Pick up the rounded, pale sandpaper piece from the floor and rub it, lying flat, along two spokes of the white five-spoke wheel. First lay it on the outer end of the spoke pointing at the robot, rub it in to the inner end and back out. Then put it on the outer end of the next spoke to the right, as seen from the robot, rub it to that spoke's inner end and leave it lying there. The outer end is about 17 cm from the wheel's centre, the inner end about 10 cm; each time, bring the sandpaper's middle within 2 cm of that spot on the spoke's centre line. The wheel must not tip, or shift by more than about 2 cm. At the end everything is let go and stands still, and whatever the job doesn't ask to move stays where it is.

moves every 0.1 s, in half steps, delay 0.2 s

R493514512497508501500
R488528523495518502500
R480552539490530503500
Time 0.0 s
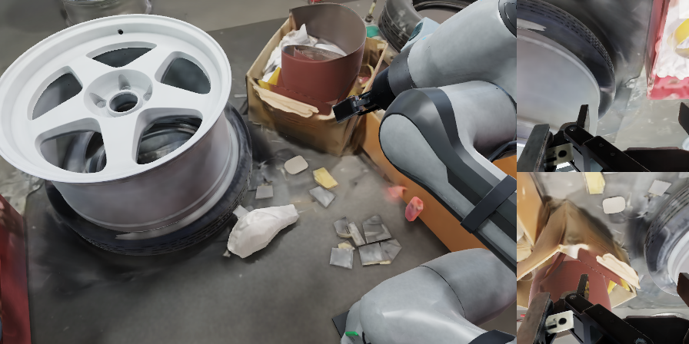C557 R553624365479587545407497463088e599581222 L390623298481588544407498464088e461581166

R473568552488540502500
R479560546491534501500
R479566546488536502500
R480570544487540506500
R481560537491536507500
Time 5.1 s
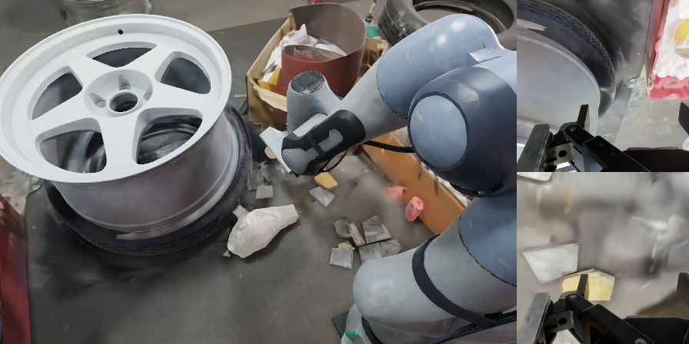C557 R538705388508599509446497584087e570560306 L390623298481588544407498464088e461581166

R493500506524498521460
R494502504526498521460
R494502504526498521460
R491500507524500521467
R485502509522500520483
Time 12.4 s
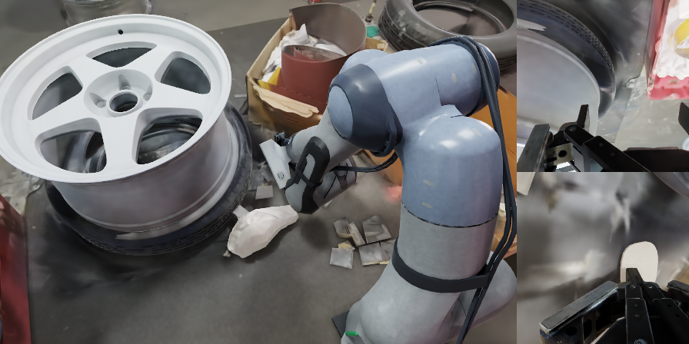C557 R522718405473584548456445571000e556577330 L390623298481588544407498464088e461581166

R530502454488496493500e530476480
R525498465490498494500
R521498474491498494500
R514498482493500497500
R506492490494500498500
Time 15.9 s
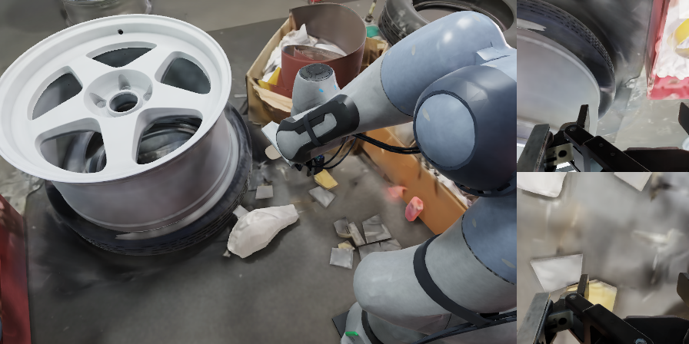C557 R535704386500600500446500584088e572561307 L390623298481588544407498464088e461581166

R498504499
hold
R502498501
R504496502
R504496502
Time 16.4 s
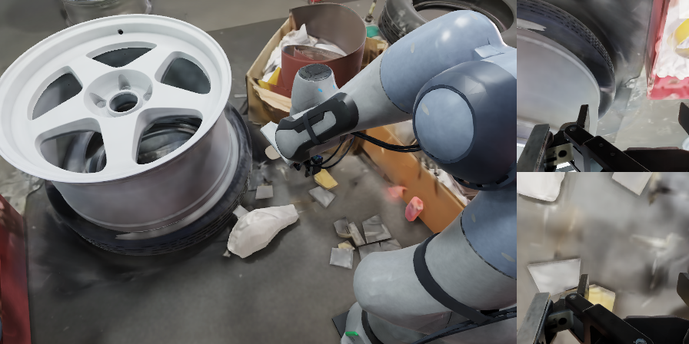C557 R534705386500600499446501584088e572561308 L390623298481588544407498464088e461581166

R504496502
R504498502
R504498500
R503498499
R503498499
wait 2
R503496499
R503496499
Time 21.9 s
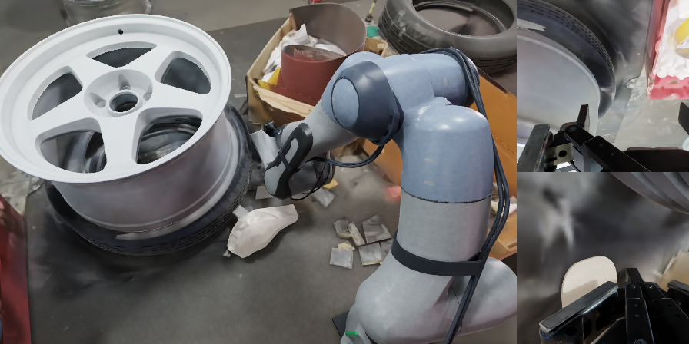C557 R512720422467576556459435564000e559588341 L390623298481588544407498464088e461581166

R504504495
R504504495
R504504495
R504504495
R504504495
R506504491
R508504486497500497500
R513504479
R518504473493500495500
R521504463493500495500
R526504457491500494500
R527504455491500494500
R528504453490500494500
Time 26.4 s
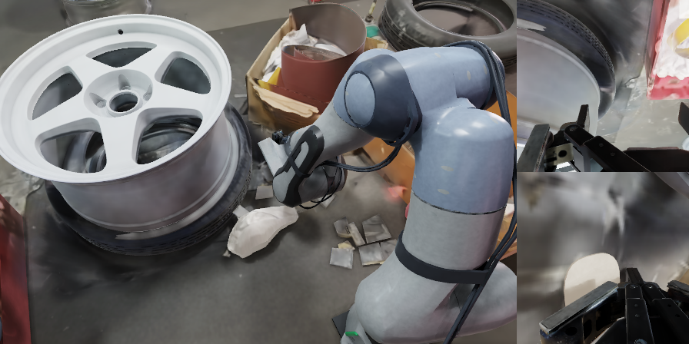C557 R520720409471582549456443569000e563580335 L390623298481588544407498464088e461581166

R540498428486498492500
R536498433488498493500
R532498437488498493500
R527498444490498494500
R525498450491498494500
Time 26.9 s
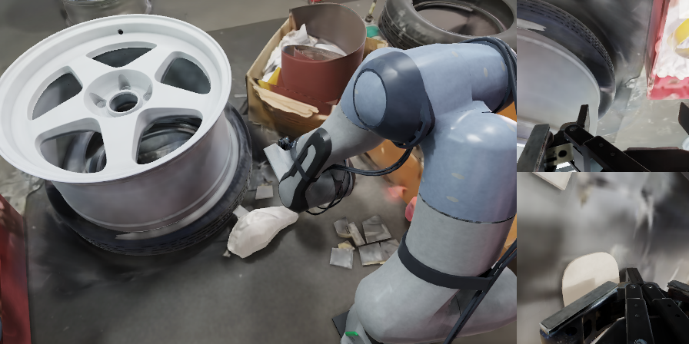C557 R525720401474586544454449572000e564576331 L390623298481588544407498464088e461581166

R520498456493498495500
R518498460493498495500
R516490466493500495500
R515484467493500495500
R515468469488500493500
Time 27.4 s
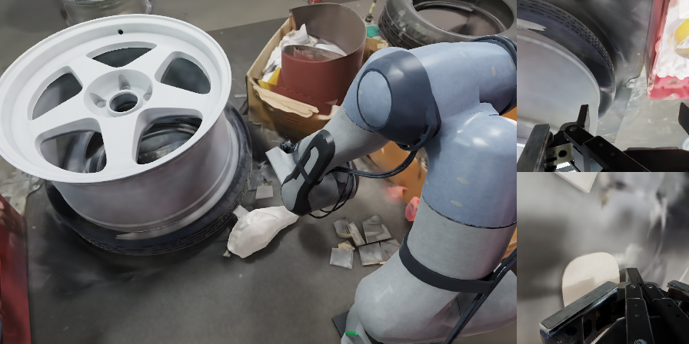C557 R526720398475587543453451573000e565574329 L390623298481588544407498464088e461581166

R513454473484500491500
R516440472479500487540
R517424474479502487540
R520414478480502485540
R522414479480504485540
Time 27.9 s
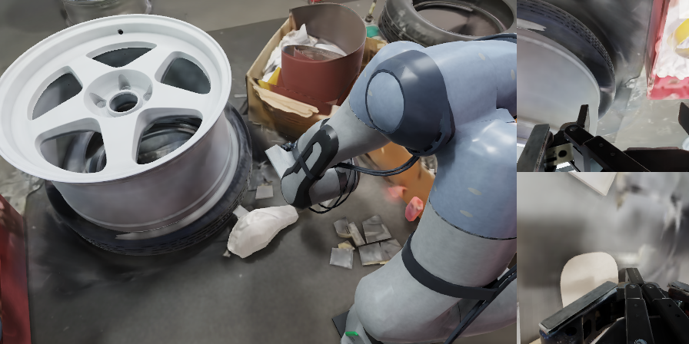C557 R528718394480593531449463578015e566569323 L390623298481588544407498464088e461581166

R523420479479504483540
R524428484479504483540
R519440490483506484533
R512448496486506488520
R509456499487508488507
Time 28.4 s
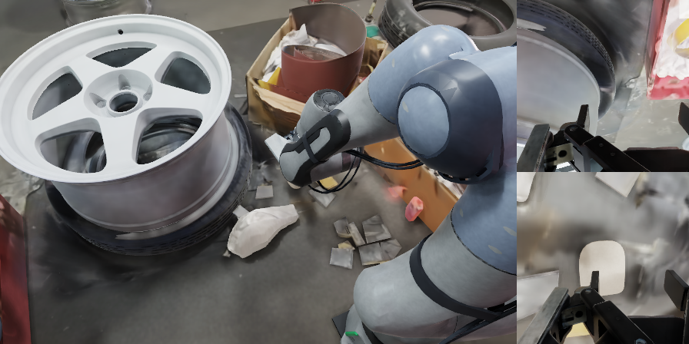C557 R533709387491599511444486582084e569562310 L390623298481588544407498464088e461581166

R504464506494508493500
R503468510495508491500
R503470508493508491500
R503470508493508491500
R501470513495506491500
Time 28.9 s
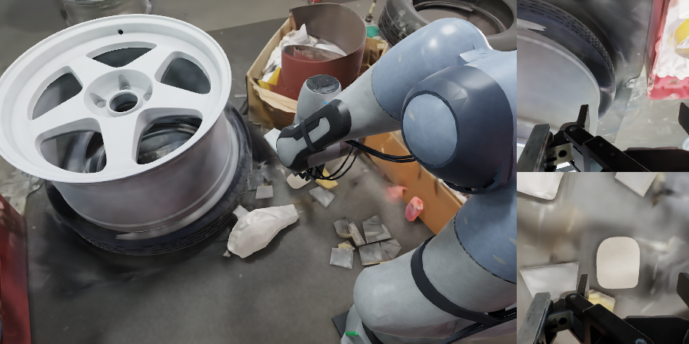C557 R535708384497600501443498582088e569561308 L390623298481588544407498464088e461581166

R499472519500506494500
R496476520504506495500
R495478522508506497500
R496480520508506497500
R496480520508506497500
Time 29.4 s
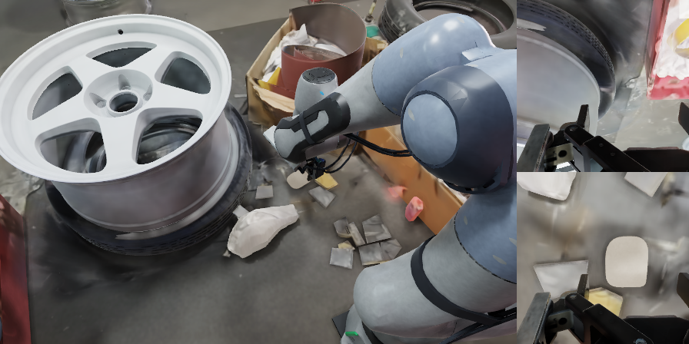C557 R536707384499600497443502582088e569561308 L390623298481588544407498464088e461581166

R495480517508506497500
R497484512506504496500
R500488506
R504492502
R507494499
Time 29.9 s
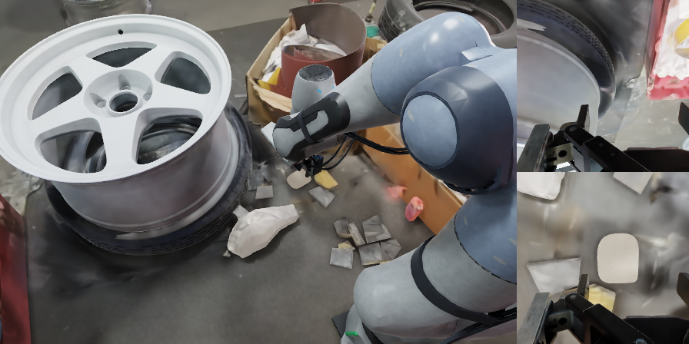C557 R534705386500600500445500584088e569561307 L390623298481588544407498464088e461581166

R508498497
R506500496
R505502493
R502502494
R502502494
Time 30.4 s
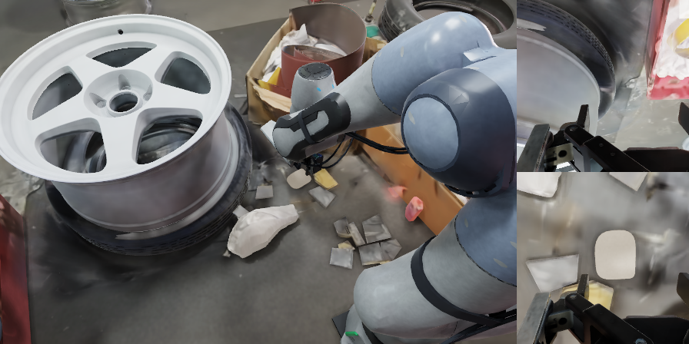C557 R535704387501600500446500584088e569561307 L390623298481588544407498464088e461581166

R502502496
hold
hold
hold
hold
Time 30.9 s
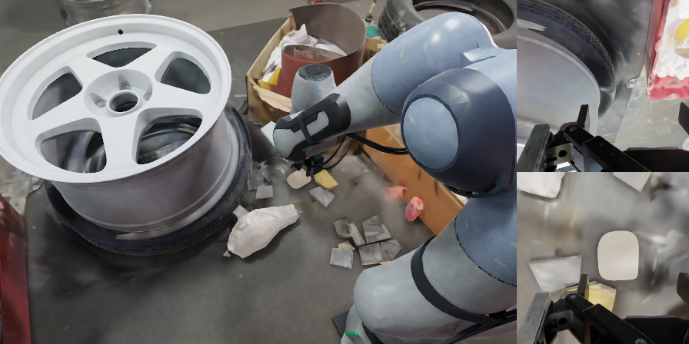C557 R535704386501600500446501584088e569561307 L390623298481588544407498464088e461581166

R503516499499498502483
R504532495499494502483
R507550494499492502484
R503562497501492503500
R497564501500494504500
R493564506500496504500
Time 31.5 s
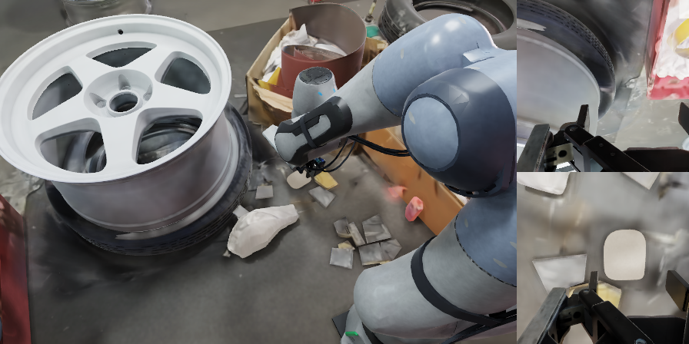C557 R537708384502600500443501582070e569561308 L390623298481588544407498464088e461581166

R490560509
R487554510
R487548510
R487542510
R487540512
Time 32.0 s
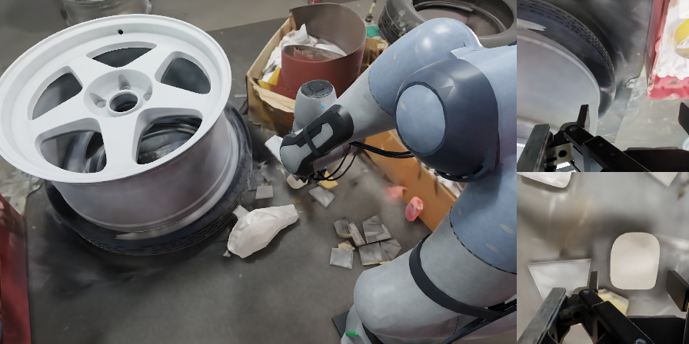C557 R538715383502600500442501581070e569563313 L390623298481588544407498464088e461581166

R487538512
R487536512
R486534514
R486530514
R488526514
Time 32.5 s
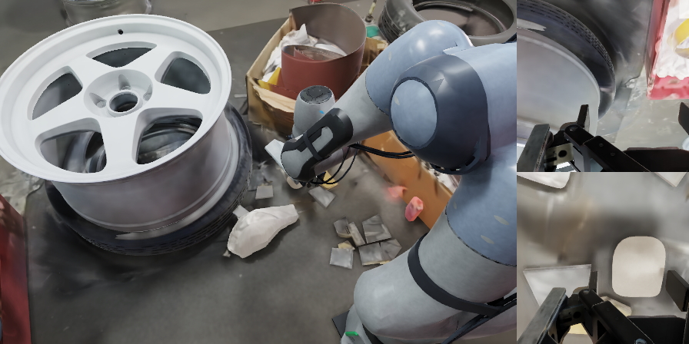C557 R538718383502600500441501581070e569565315 L390623298481588544407498464088e461581166

R487522516
R487522516
R488520514
R491516511
R495510507
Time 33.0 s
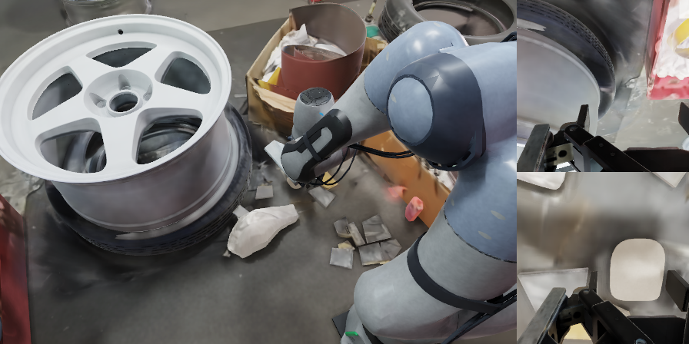C557 R537719384501600500442500581070e568566317 L390623298481588544407498464088e461581166

R498502504
hold
R503494499
R503492497
R503494497
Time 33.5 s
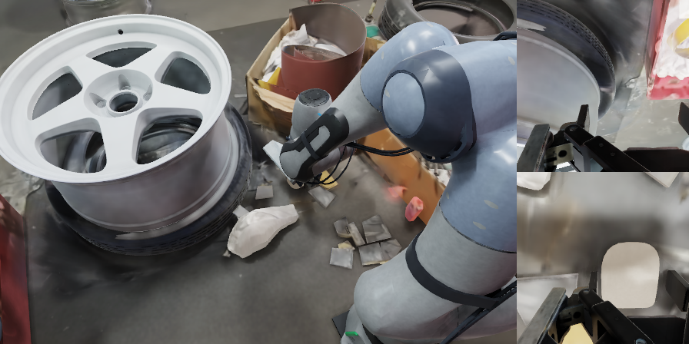C557 R536721385500600500442500582071e568567320 L390623298481588544407498464088e461581166

R503494497
R503494497
R503494497
R503494497
R503494497
R502494494500498500460
R502494494500498500460
R503496493500498500460
R503498493498498499460
R502500494498498499460
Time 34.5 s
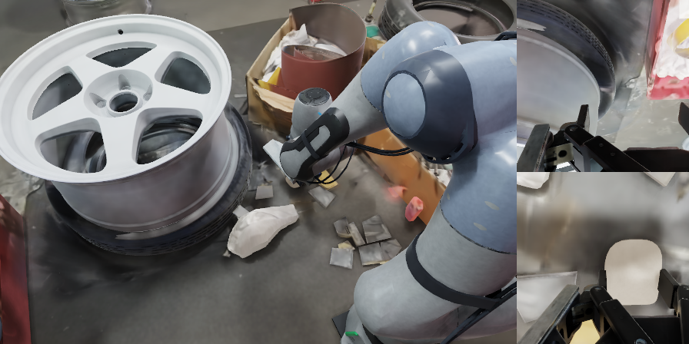C557 R536721386500600500442500582054e568567320 L390623298481588544407498464088e461581166

R502500496498498499460
hold
hold
hold
hold
R500486500
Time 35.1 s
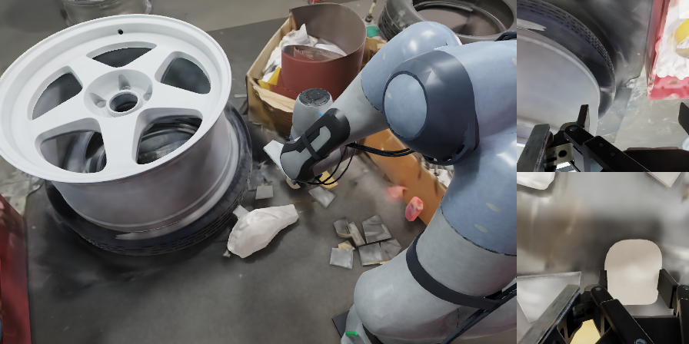C557 R537721385500600500442500582053e568566319 L390623298481588544407498464088e461581166

R501472498
R502440496
R501414492
R500380485501496503490
R498356478504490502490
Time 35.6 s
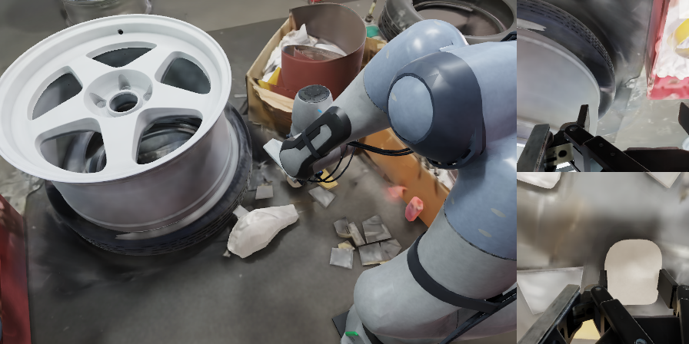C557 R537713385501600499441501580053e569563311 L390623298481588544407498464088e461581166

R497342471504482502490
R494336467506478500490
R486338466506476502490
R479340468506474502490
R466346467505472504490
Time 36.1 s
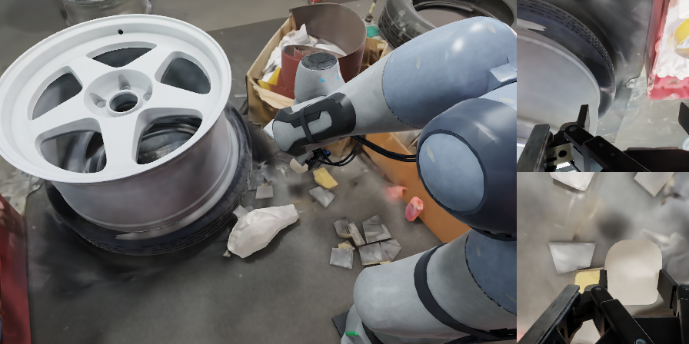C557 R537688382503600501432502573053e568557290 L390623298481588544407498464088e461581166

R457348468504472506490
R445348471505470509490
R440346473505470509490
R431348474503470510490
R425350472503470510490
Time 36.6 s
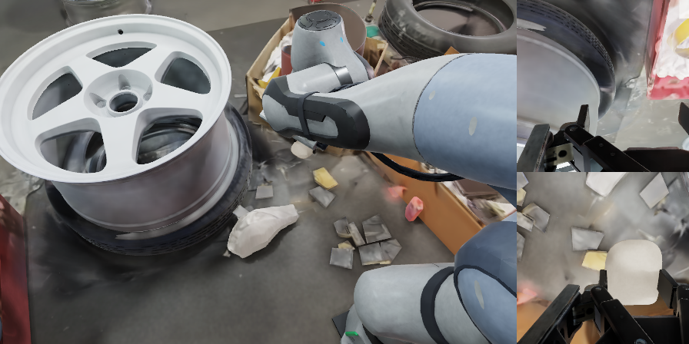C557 R533661375506600505420502559053e569556266 L390623298481588544407498464088e461581166

R416354473500470511490
R410356472500468511490
R400362470500468511490
R392366469500468511490
R382376465498468510490
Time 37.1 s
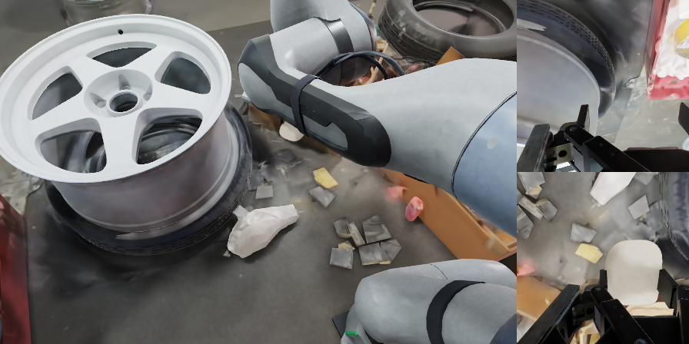C557 R521632367506599510409502542053e572558255 L390623298481588544407498464088e461581166

R374384464498468510490
R363396464498466510490
R353406464496466509490
R356428472494468509490
R361448480493472508490
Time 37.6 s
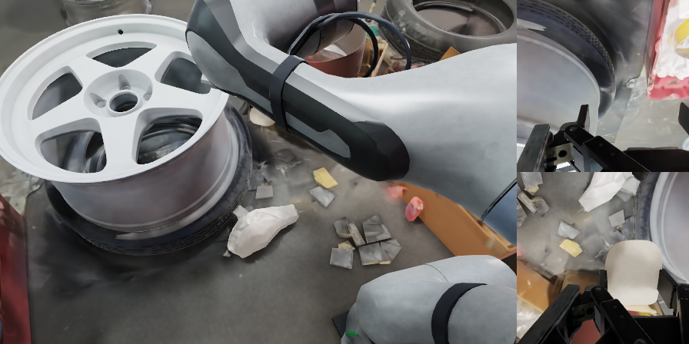C557 R505613359505599515404501526053e572559254 L390623298481588544407498464088e461581166

R368462490491476507490
R398478502490482509490
R400484503491484507490
R396488501491484505490
R384488494494482504490
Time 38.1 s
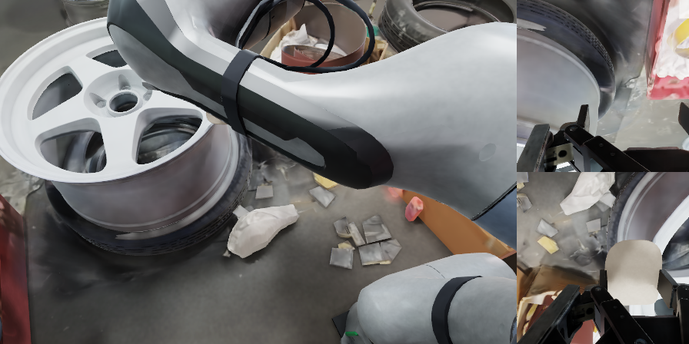C557 R486606353502599515401500511053e570557260 L390623298481588544407498464088e461581166

R402488497494486504490
R398494497496486505490
R394500500496486505490
R384504498496484505490
R400506503496490505490
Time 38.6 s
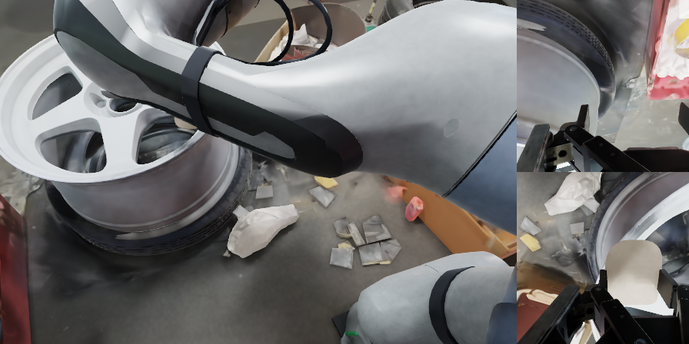C557 R473605348502599516400502500053e566556267 L390623298481588544407498464088e461581166

R393512504495488507490
R387518506495488507490
R377522504495486507490
R392518506495490507490
R392522506494490509490
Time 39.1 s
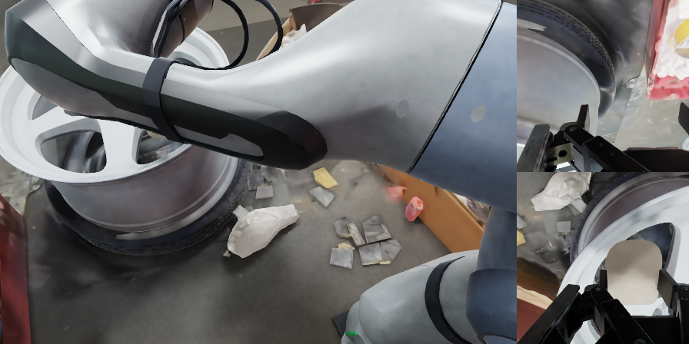C557 R460608345502598517401504490053e562556275 L390623298481588544407498464088e461581166

R397524508494490509490
R402524508494490509490
R407524506494492509490
R420520506494494509490
R427518509494496509490
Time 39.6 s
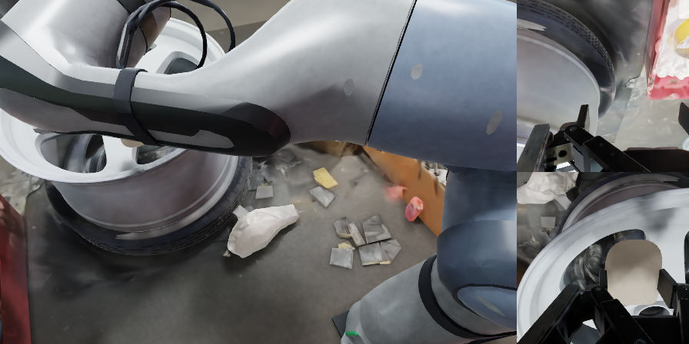C557 R450611344501598518402505483053e558557283 L390623298481588544407498464088e461581166

R433516510494498509490
R438514509496498509490
R438514509495498511490
R441514508494498509490
R441514508494500509490
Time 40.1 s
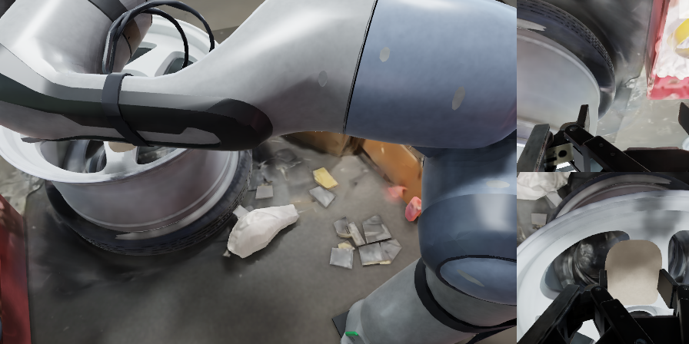C557 R445614344501598518402504479053e555558288 L390623298481588544407498464088e461581166

R441516508494500509490
R445514508494500509490
R451512510494502509490
R455510510494502509490
R457508511494502509490
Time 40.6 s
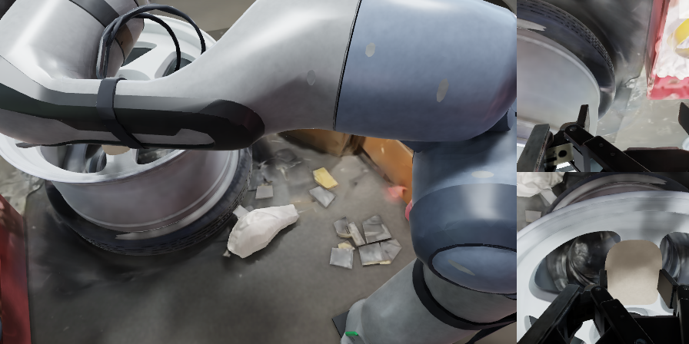C557 R442615343500598518403505477053e554559290 L390623298481588544407498464088e461581166

R459506509494502509490
R459506509494502509490
R464508509495504507490
R475512509494502504490
R484512507
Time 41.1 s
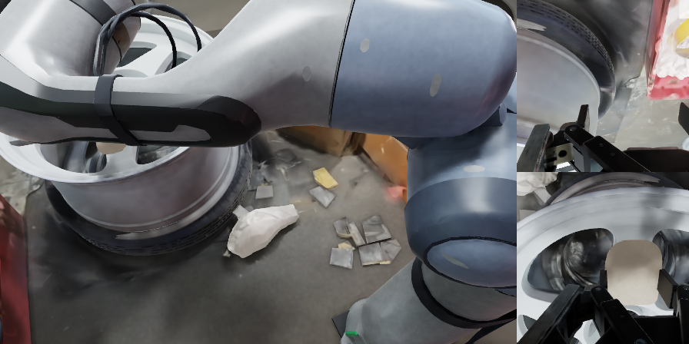C557 R439614344497598518403502477053e553560292 L390623298481588544407498464088e461581166

R494508504
hold
R505494498
R508492497
R510494497
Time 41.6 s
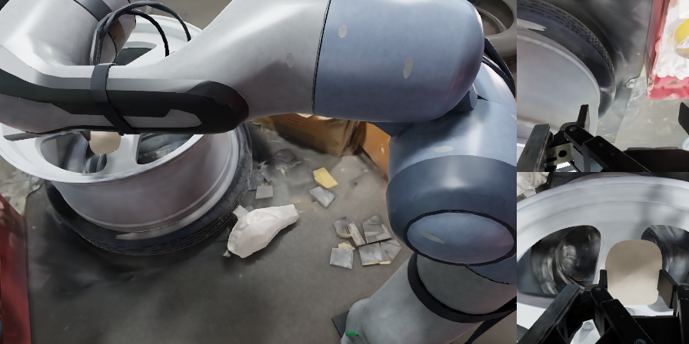C557 R435617345496599515403500478053e551561295 L390623298481588544407498464088e461581166

R512496498
R513498501
R513498501
R512500498
R510502497
R510504497
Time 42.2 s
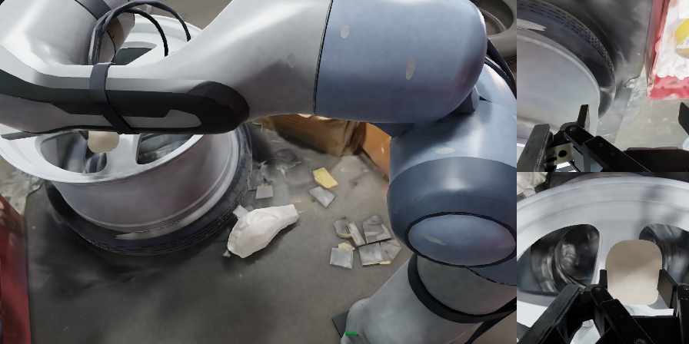C557 R436615345496599516402499478053e551561295 L390623298481588544407498464088e461581166

R508504497
R505504498
hold
hold
hold
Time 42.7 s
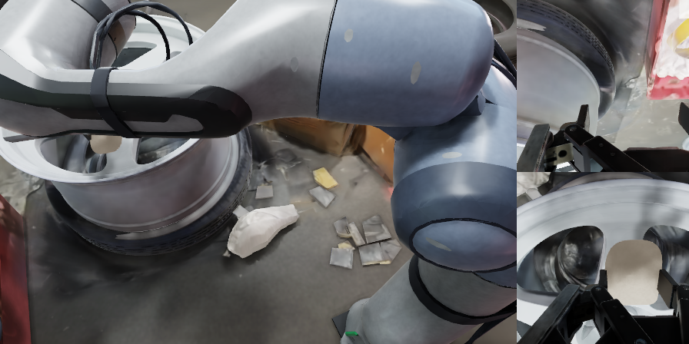C557 R437616344497599516402501478053e551560294 L390623298481588544407498464088e461581166

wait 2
R500514500
R501528498502500501490
R502542496
R499552497
R498550499
R498546499
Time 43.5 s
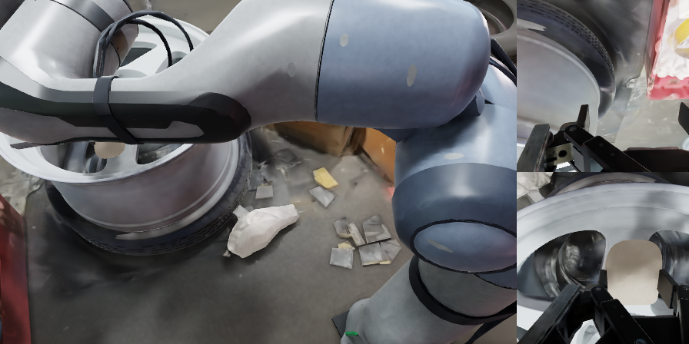C557 R437621344498599516403502477053e551560293 L390623298481588544407498464088e461581166

R497534501
R497526501
R496518500
R496514500
R494510500
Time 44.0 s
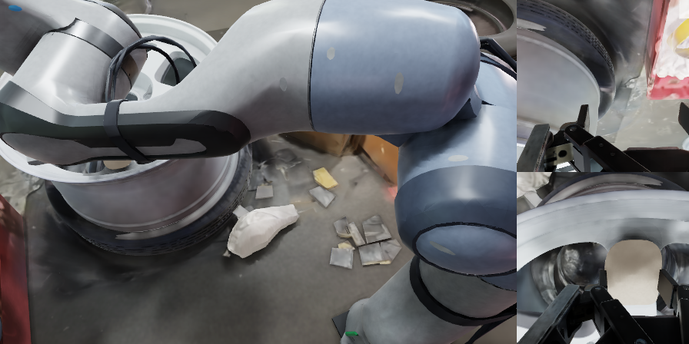C557 R438628344499599516403502477054e552560293 L390623298481588544407498464088e461581166

R494508500
R494508500
R494508500
R490504509
R489500517
